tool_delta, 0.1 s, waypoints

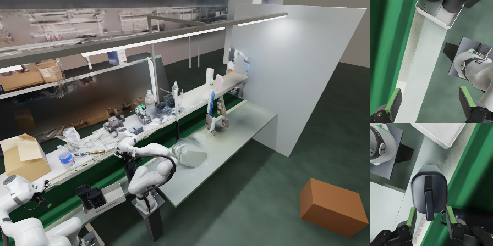R -549 1285 1127, -4 100 -8, -92 -1 38, 52. L -997 1211 652, 7 99 12, 90 -1 -44, 91. Camera 1635, 0 60 80, 100 0 0

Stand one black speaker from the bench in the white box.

R497497499501500497501 L502500500500500500501
